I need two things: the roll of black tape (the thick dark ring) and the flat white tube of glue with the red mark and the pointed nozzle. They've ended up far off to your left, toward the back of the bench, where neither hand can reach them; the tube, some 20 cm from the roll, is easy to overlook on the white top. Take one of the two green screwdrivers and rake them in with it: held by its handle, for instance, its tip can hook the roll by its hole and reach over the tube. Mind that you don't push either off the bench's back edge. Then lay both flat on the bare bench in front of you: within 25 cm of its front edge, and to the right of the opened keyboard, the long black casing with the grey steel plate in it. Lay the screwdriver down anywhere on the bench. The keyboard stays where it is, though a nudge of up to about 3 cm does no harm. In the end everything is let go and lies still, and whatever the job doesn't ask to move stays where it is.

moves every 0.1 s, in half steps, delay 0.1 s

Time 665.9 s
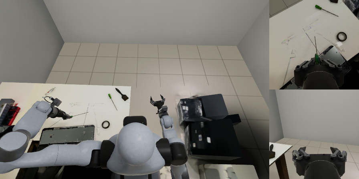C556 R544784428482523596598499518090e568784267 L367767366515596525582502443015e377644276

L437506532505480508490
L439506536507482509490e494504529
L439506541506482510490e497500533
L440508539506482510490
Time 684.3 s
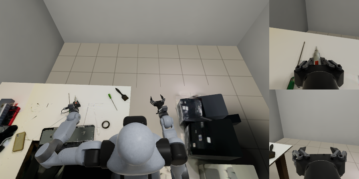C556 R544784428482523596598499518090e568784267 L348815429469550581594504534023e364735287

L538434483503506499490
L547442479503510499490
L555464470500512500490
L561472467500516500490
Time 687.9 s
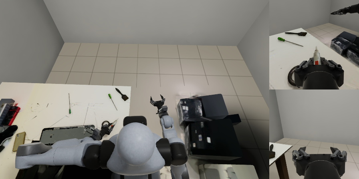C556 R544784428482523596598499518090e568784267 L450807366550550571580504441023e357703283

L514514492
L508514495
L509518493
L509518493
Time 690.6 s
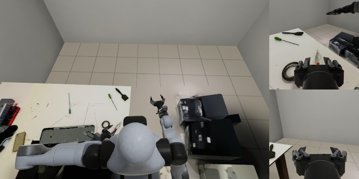C556 R544784428482523596598499518090e568784267 L451806359551549571580504440054e357700284

L474466450497502501518
L473468451497502501524
L474472454496500500516
L483486474497500501510
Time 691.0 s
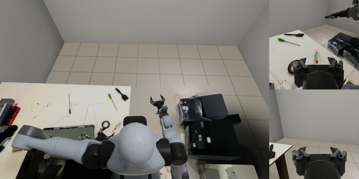C556 R544784428482523596598499518090e568784267 L445798350552549570579503439084e360683301

L494498490
hold
hold
hold
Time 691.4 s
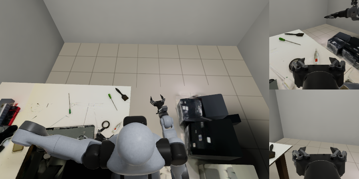C556 R544784428482523596598499518090e568784267 L444797348552550570579503439089e361679305

hold
hold
hold
hold
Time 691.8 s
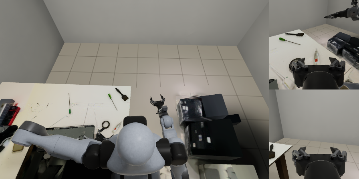C556 R544784428482523596598499518090e568784267 L444797348552550570579503439089e361679305

hold
hold
hold
hold
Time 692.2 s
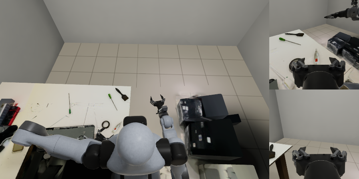C556 R544784428482523596598499518090e568784267 L444797348552550570579503439089e361679305

hold
hold
hold
hold
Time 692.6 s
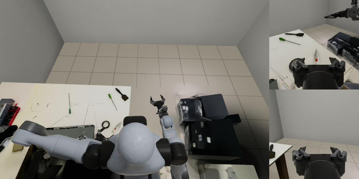C556 R544784428482523596598499518090e568784267 L444797348552550570579503439089e361679305

done
